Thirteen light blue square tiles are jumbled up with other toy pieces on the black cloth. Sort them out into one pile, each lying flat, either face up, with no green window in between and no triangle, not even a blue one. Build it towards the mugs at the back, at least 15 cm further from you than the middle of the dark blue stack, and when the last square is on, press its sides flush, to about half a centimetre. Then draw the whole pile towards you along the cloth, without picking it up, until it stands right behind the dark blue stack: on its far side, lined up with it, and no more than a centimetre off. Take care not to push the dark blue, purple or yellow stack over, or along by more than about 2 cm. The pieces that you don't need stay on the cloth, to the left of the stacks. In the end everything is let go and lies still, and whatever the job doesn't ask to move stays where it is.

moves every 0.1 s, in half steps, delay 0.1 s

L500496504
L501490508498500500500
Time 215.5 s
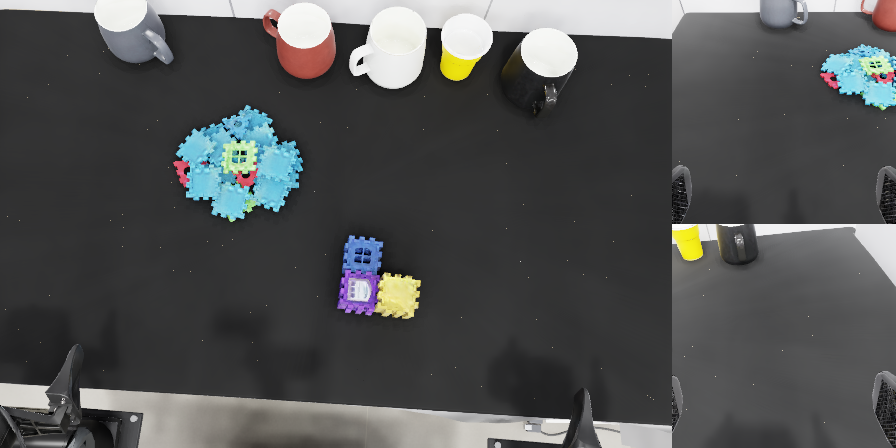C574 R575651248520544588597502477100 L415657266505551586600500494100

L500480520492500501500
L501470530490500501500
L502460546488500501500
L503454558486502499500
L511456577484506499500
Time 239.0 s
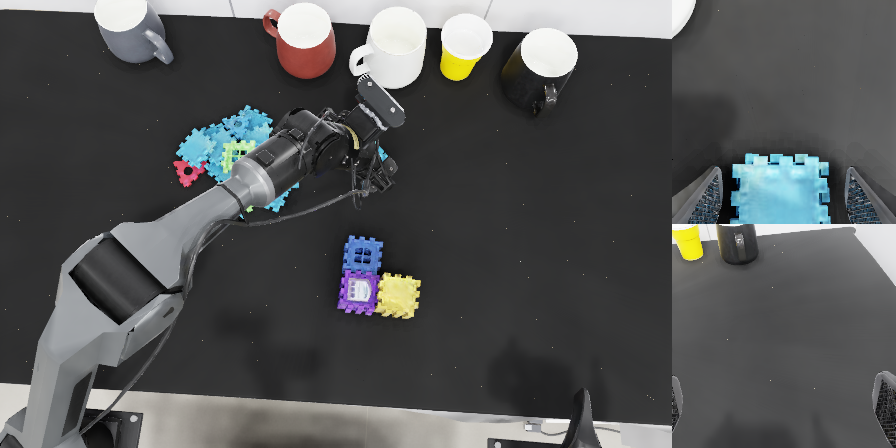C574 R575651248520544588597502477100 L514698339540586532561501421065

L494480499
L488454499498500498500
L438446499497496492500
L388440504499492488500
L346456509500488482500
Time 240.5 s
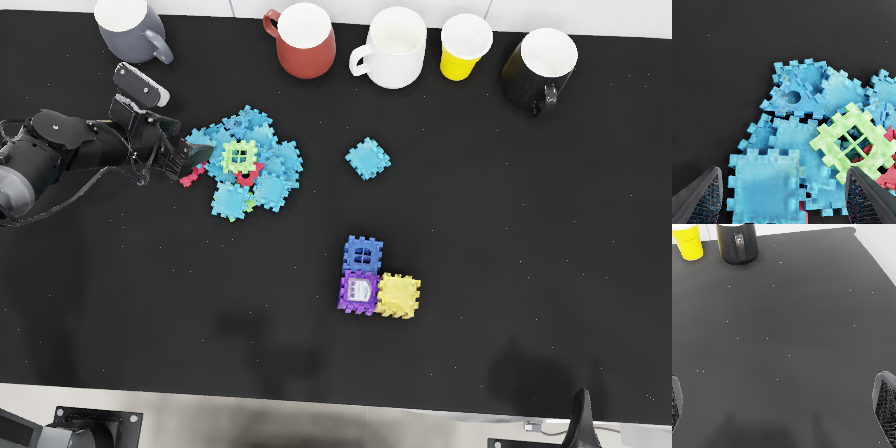C574 R575651248520544588597502477100 L446689341552575540574483435065

L493488495501502494500
L502488496
L504488496
L504488496
L504488496
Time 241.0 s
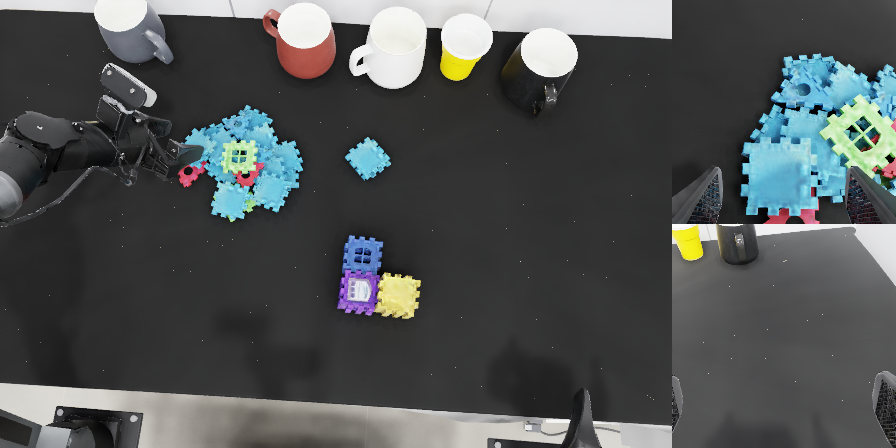C574 R575651248520544588597502477100 L445688341554574540574482435065

L504490496
L502494498
L500498498
hold
hold
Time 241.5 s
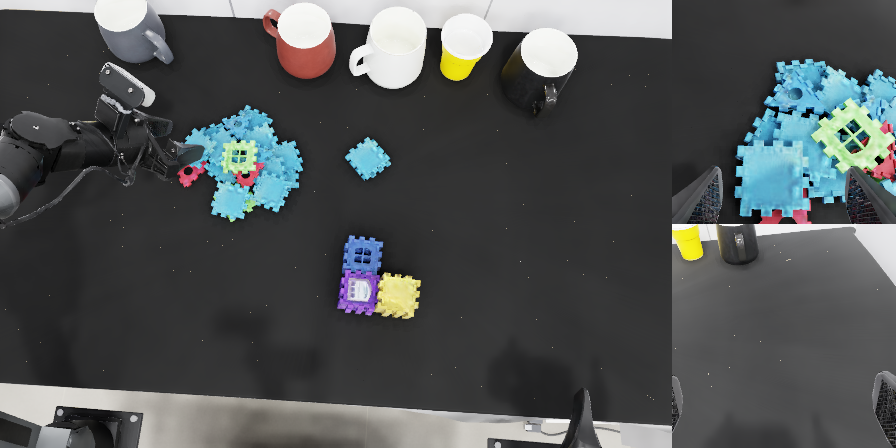C574 R575651248520544588597502477100 L445687341555574540573481435065

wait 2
L503518508496502498500
L505536516492504497500
L510550517492504497500
L512552517492502497500
L511544513
L509536511
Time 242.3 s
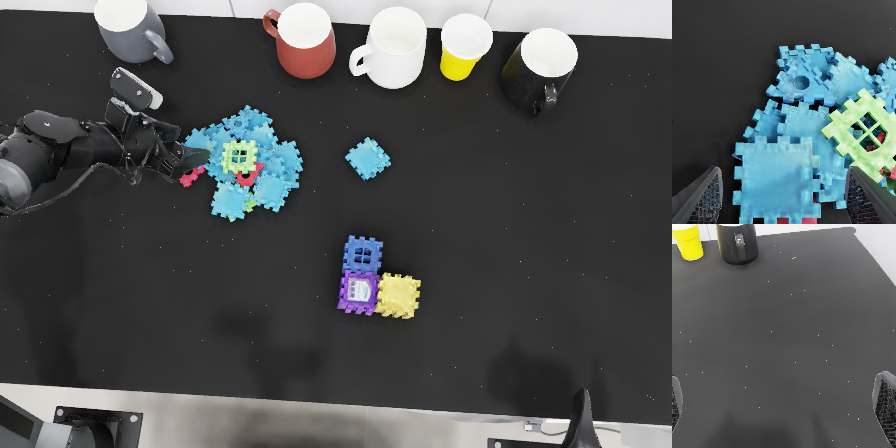C574 R575651248520544588597502477100 L446695342557574534572475435065

L507522509
L505514508
L505510506
L504510504
L504510502
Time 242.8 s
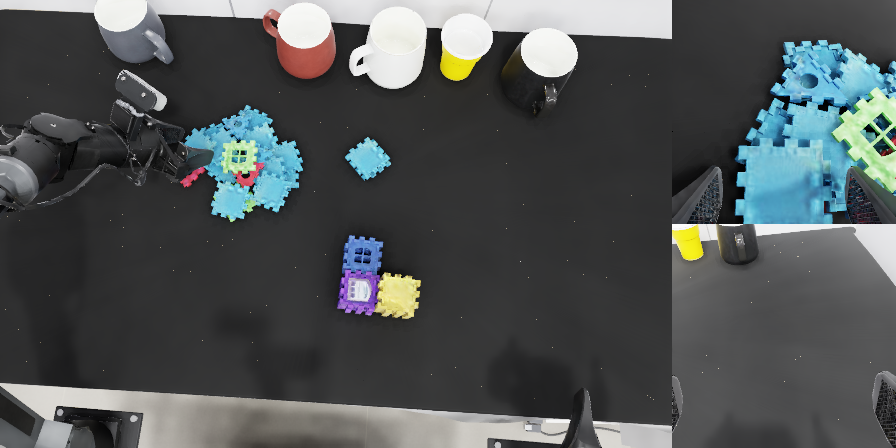C574 R575651248520544588597502477100 L447697343558574535572475435065

L504510502
L502508502
L500504502
hold
hold
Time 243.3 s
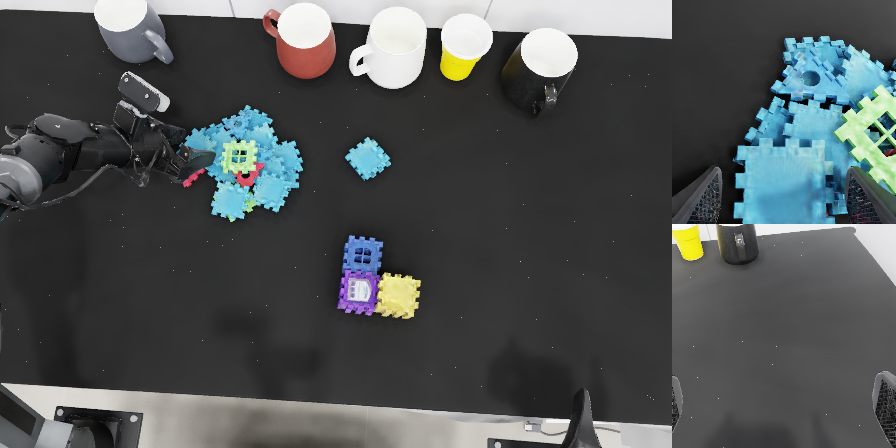C574 R575651248520544588597502477100 L447698343557574535572476435065

hold
L500498502504500504500
L498498502507498507500
L498498500507500505476
L498498498502500504476
L500496496502500502486
L500496496500500502493
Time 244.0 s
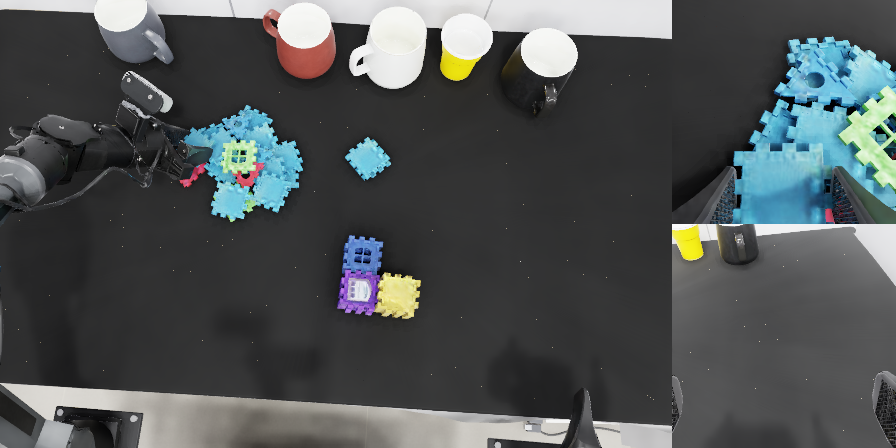C574 R575651248520544588597502477100 L447698344555575537573479434049

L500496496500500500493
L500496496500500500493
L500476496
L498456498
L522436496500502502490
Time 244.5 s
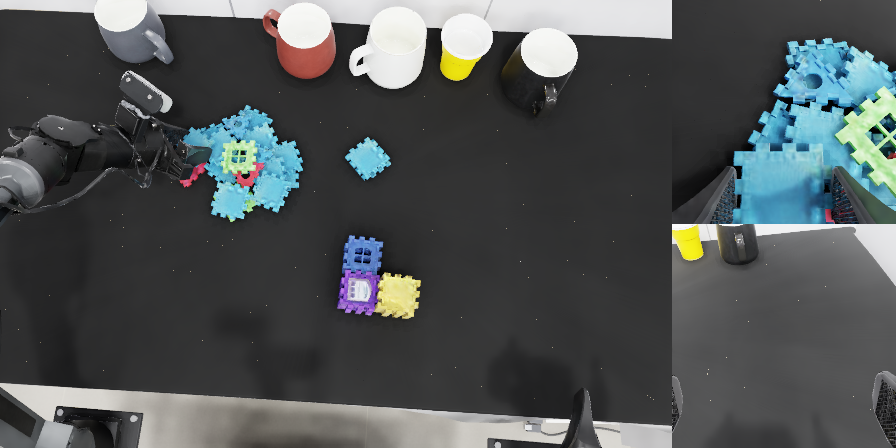C574 R575651248520544588597502477100 L447694343554575538573481434049

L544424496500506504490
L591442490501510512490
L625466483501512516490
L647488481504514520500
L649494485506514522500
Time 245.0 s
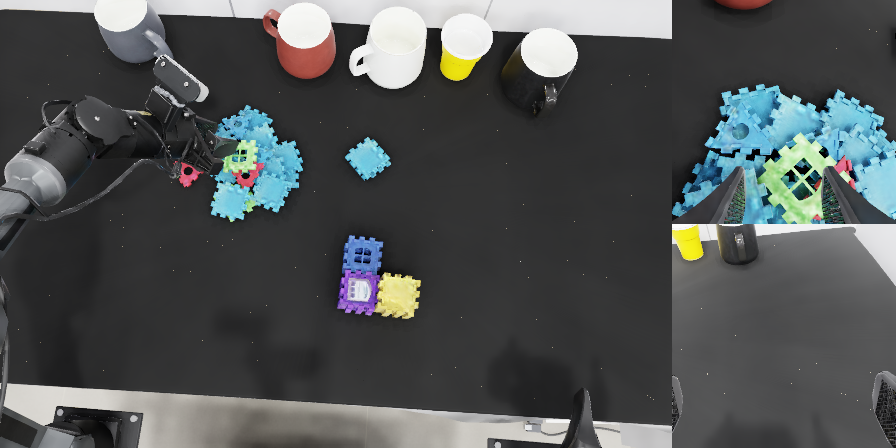C574 R575651248520544588597502477100 L469686339550580533567488427039

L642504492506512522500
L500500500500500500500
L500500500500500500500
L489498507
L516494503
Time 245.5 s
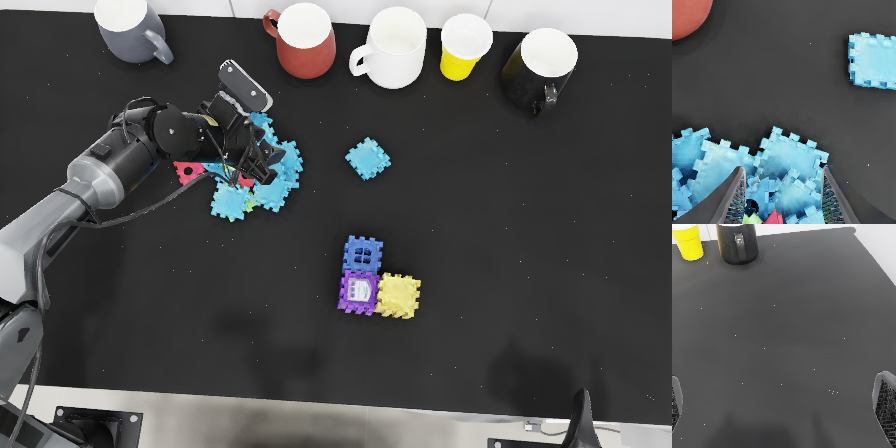C574 R575651248520544588597502477100 L477686337548582532565492424039

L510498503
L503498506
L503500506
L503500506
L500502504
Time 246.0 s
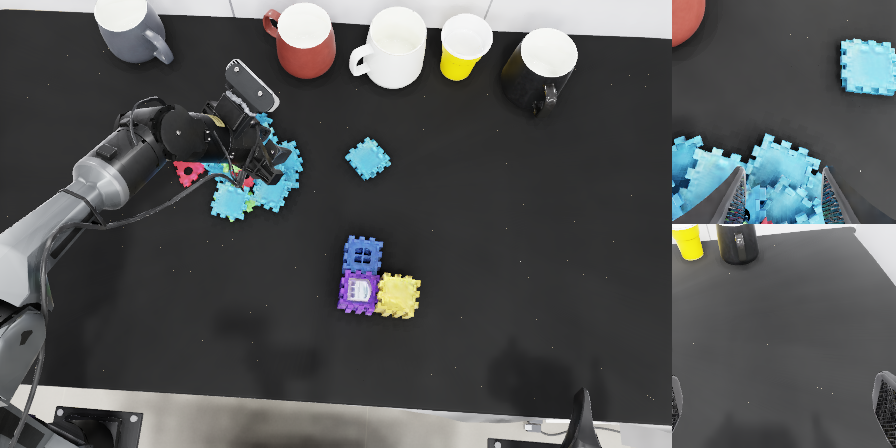C574 R575651248520544588597502477100 L479685337548582532565492424039

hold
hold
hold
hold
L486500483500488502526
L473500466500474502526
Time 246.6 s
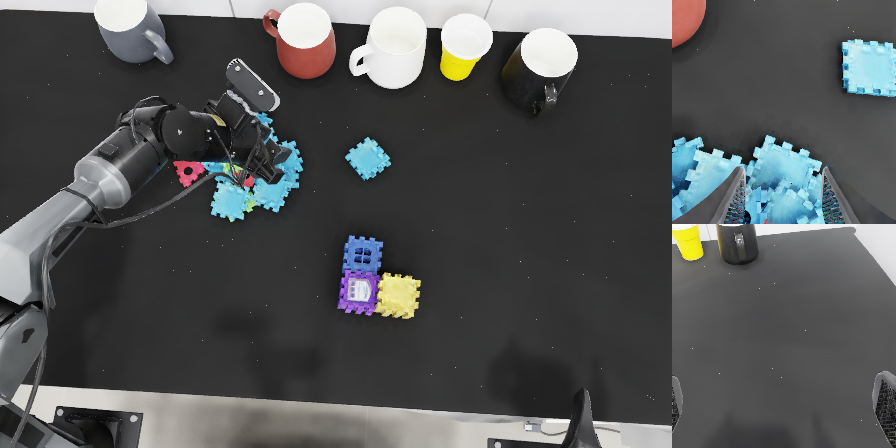C574 R575651248520544588597502477100 L478686336546582533567492426056

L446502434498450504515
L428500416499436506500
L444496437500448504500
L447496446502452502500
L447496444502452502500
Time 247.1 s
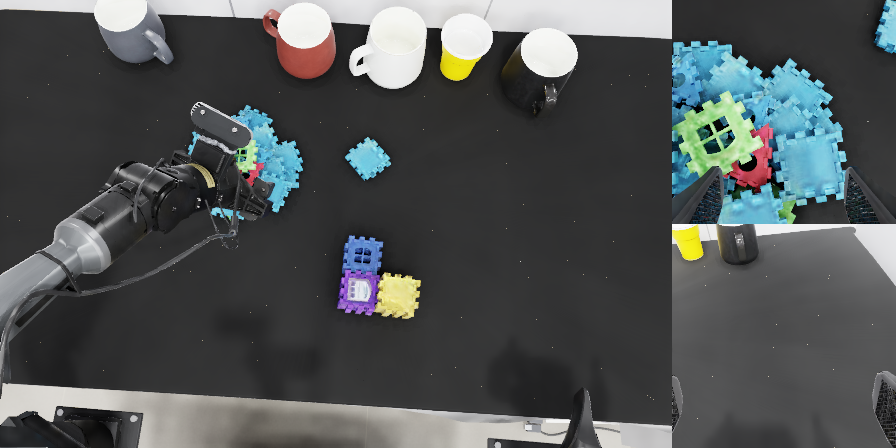C574 R575651248520544588597502477100 L468686324530584544587495451064

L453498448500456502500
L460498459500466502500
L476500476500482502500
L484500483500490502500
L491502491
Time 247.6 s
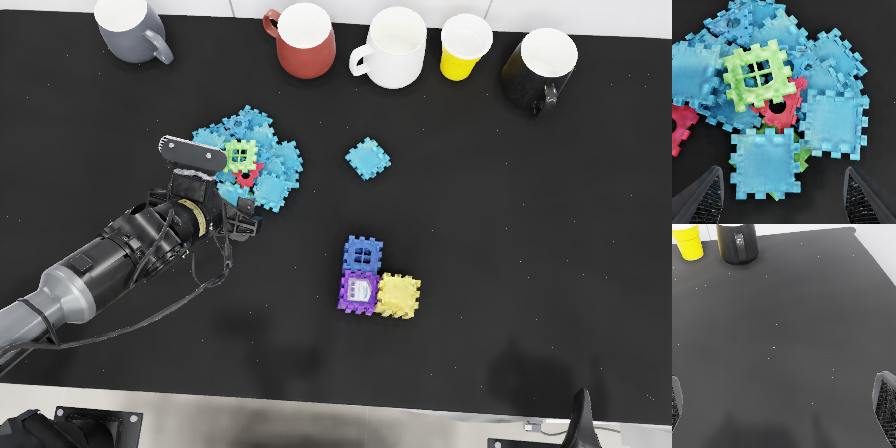C574 R575651248520544588597502477100 L462685317519584551596496471064

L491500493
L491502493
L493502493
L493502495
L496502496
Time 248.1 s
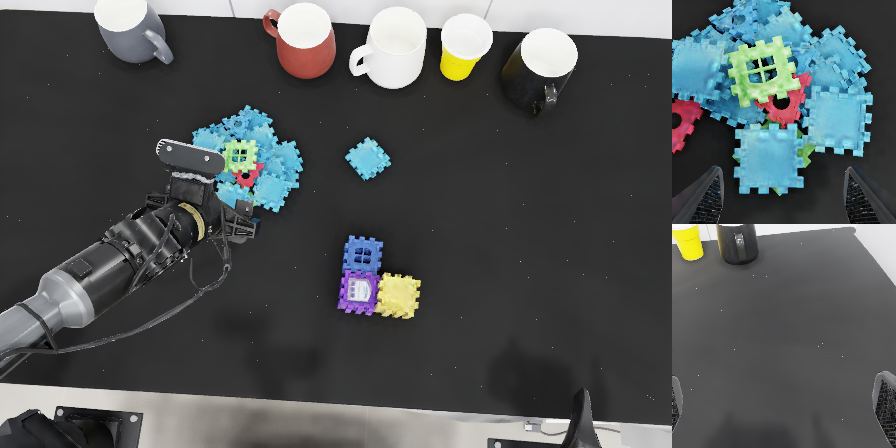C574 R575651248520544588597502477100 L461685317518584551596497472064

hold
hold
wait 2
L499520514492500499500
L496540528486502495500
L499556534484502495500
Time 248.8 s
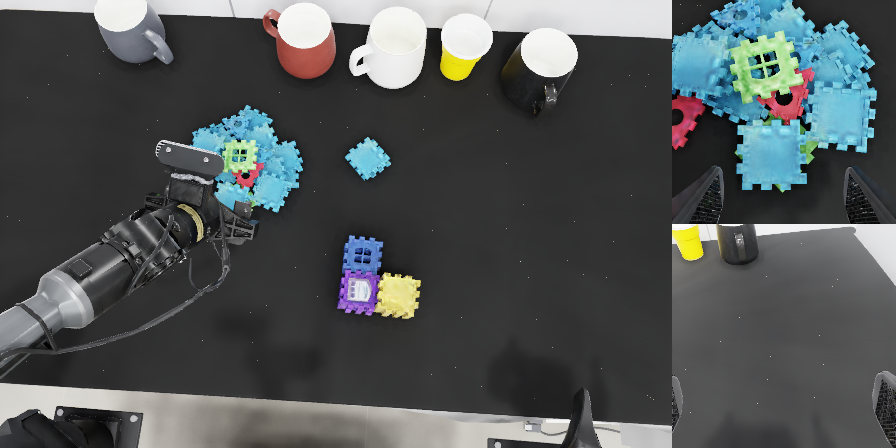C574 R575651248520544588597502477100 L460688317517586548596496471064

L503558536485502493500
L508548527493500495500
L510538521
L509522515
L505512512
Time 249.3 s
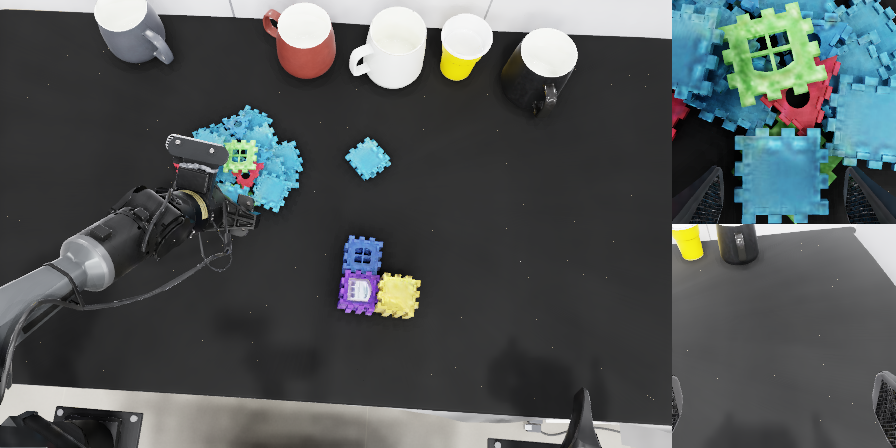C574 R575651248520544588597502477100 L460697321520589542595492471064

L501508508
L501506506
L501506506
L501506506
L500504504
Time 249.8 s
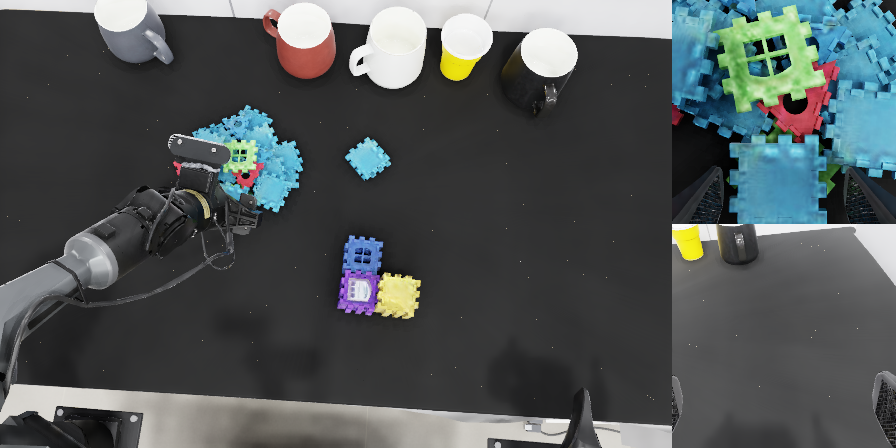C574 R575651248520544588597502477100 L461698321520589542595492471064

hold
hold
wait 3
L496500502
L494500503
L496500500500500500477
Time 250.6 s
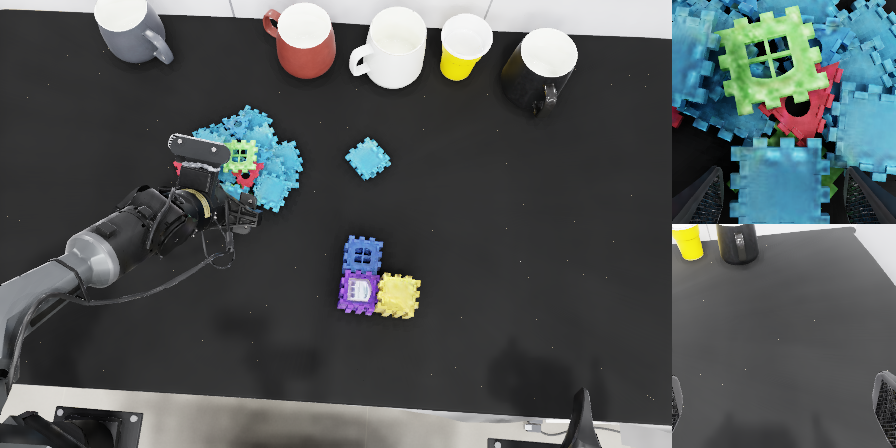C574 R575651248520544588597502477100 L460698322520588542596492472064

L498500500500502500477
L500500498500502500487
L500500498500502500493
L502500498498502500493
L502500498498500500493
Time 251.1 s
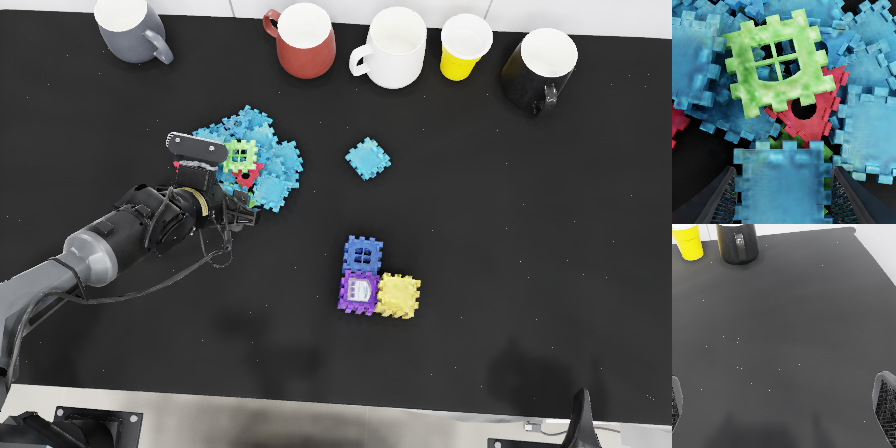C574 R575651248520544588597502477100 L460698322520588542595492471049

L502478498
L500456498
L523434508498510502490
L546420518500522504490
L591438532501542508490
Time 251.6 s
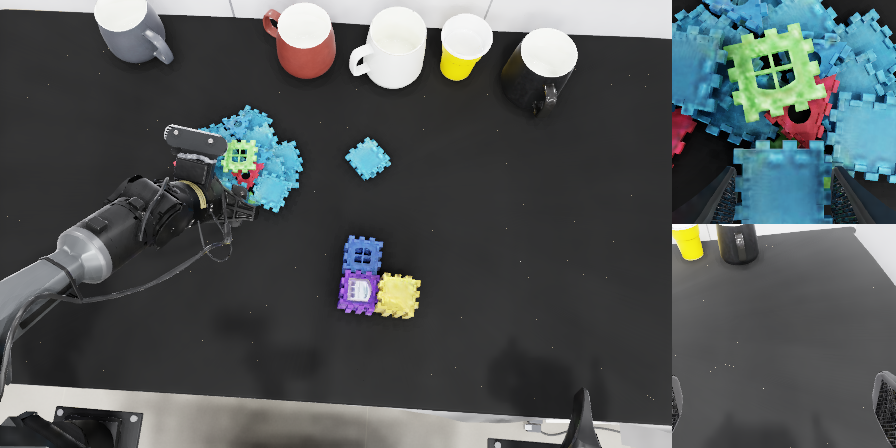C574 R575651248520544588597502477100 L462691324521589541595493468049

L626466539497558512490
L640494542495566516490
L640506540493568517490
L619514532495558514490
L600520523495550512490
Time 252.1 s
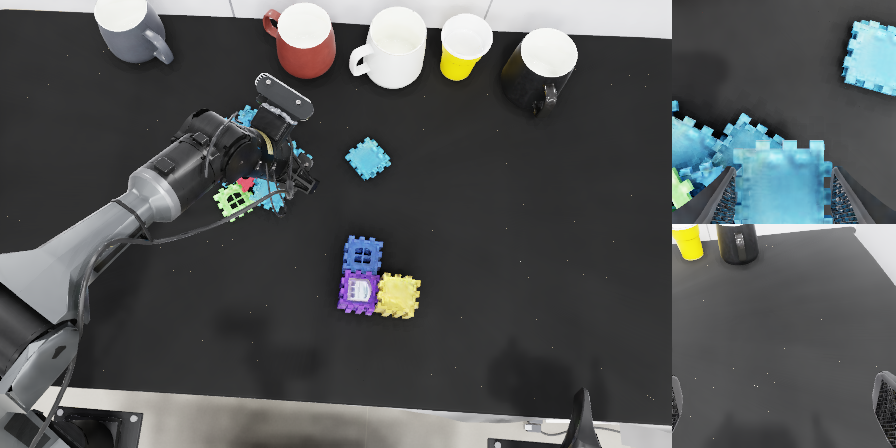C574 R575651248520544588597502477100 L488689334527592529574499433049

L571520512497536508490
L551514508497526506490
L528506502498516504490
L516498497498508502490
L508494495
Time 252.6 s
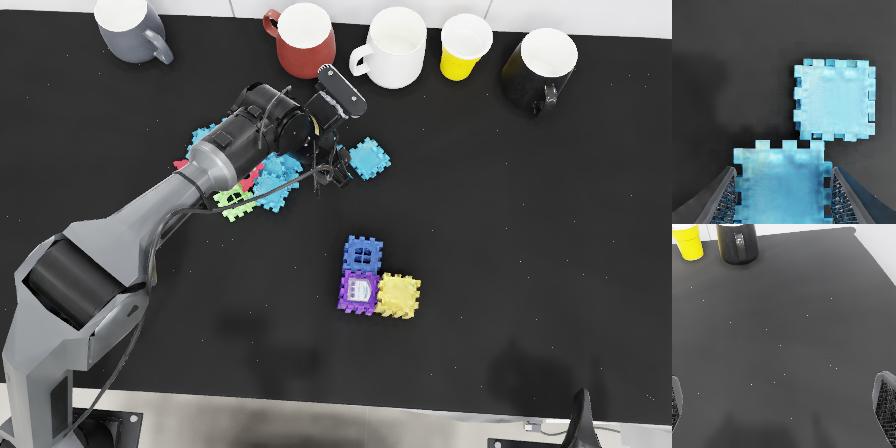C574 R575651248520544588597502477100 L497693337527593523562501422049

L507492493
L507494493
L508494495
L506494495
L504496498
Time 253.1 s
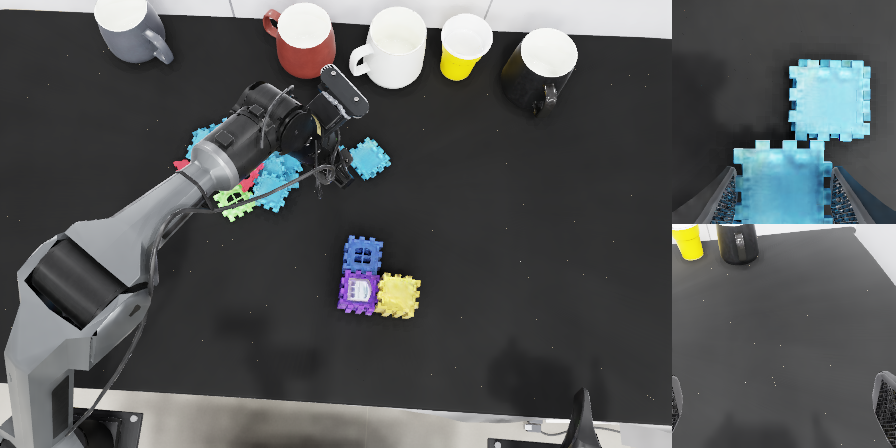C574 R575651248520544588597502477100 L498692336528594522561500421049

hold
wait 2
L524502504
L549504508
L571510508
L579514509
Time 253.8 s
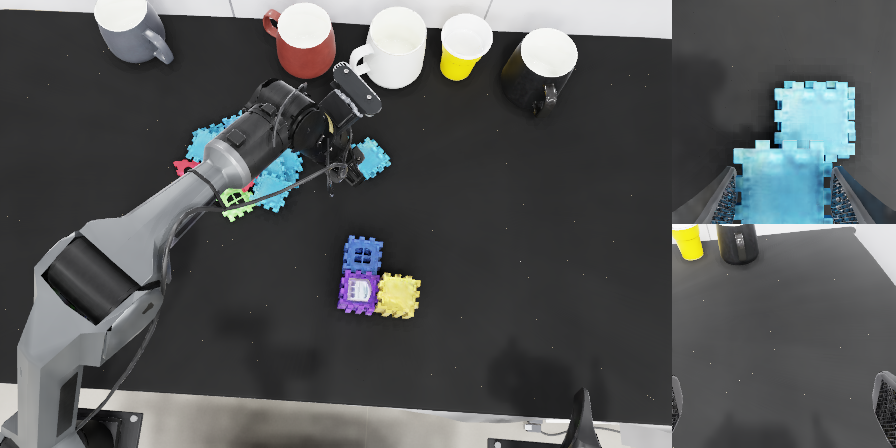C574 R575651248520544588597502477100 L505692337529593522560500420049

L557520507
L531522505
L507524505
L497522508
L495514508
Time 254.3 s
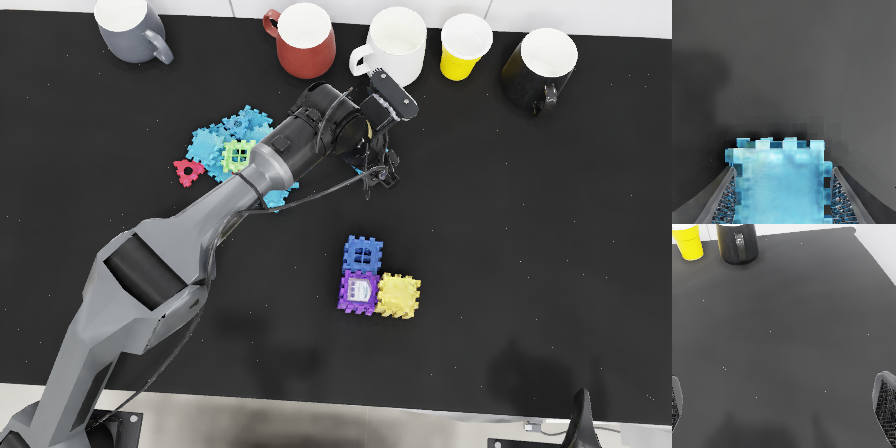C574 R575651248520544588597502477100 L514697337529594520560499420049

L495508508
L495506507504496502518
L495506507504496502518
L495506507504496502513
L497502506
